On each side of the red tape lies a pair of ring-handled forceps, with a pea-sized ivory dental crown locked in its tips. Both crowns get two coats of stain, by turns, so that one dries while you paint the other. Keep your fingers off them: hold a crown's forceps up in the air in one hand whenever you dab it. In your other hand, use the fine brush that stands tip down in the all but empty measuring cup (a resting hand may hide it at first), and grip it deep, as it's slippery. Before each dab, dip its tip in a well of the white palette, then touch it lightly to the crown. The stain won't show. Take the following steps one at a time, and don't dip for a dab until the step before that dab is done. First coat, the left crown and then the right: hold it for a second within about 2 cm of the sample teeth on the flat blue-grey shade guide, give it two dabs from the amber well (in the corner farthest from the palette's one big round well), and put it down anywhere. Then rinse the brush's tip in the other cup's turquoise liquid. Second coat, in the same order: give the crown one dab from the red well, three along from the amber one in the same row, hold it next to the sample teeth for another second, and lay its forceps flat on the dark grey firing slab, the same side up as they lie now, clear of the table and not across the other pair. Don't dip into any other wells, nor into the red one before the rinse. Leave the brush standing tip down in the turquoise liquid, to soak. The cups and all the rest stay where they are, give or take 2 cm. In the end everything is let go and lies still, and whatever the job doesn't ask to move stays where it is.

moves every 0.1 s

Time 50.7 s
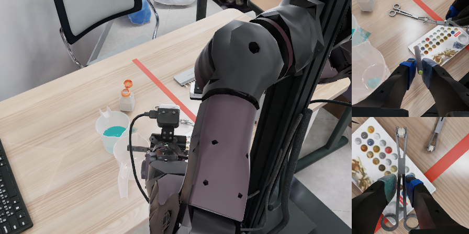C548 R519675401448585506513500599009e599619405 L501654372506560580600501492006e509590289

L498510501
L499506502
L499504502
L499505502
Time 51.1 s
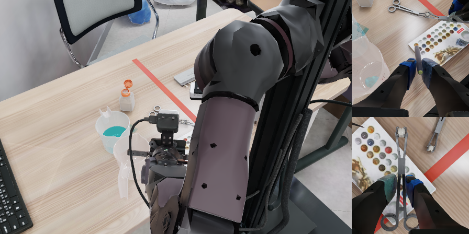C548 R519675401448585506513500599009e599619405 L500658372506560580600501492006e509593290

L499505502
L500505502
L500504502
L499504501
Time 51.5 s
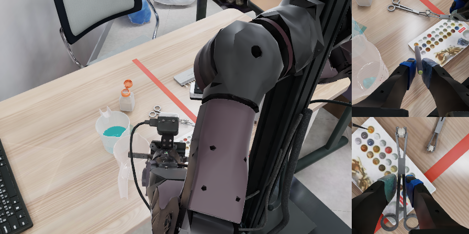C548 R519675401448585506512500599009e599619405 L500660373506559581600501492006e510594291

L499502500
hold
hold
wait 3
L500492499
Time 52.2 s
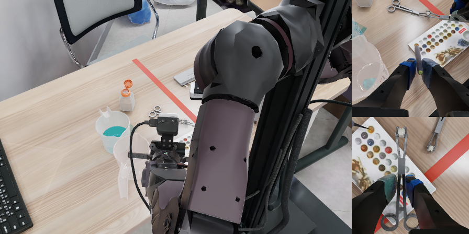C548 R519675401448585506512500599009e599619405 L500660373506559581600501492006e510594291

L500483500
L503470506
L505461511
L512464522
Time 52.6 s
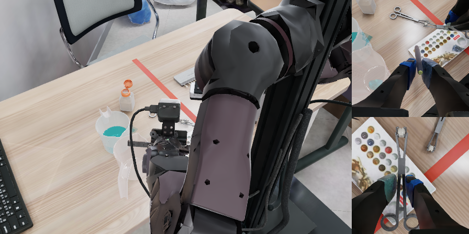C548 R519675401448585506512500599009e599619405 L501650374505561579600501493006e509590289

L518470530
L515480527503501499495
L508488518504501499495
L504495512
